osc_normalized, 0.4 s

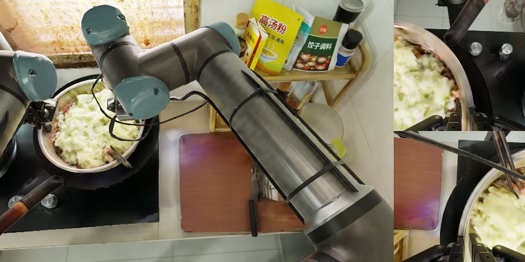R 491 104 287, 0 0 -100, -6 100 0, 10. L 477 355 282, -22 -2 -98, -6 100 -1, 12. Camera 134 -28 911, 45 -2 -90, -5 -100 0

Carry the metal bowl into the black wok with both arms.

[0.002, 0.005, -0.096, 0.000, 0.000, 0.000, 1.00, 0.001, 0.003, -0.098, 0.000, 0.000, 0.000, 1.00]
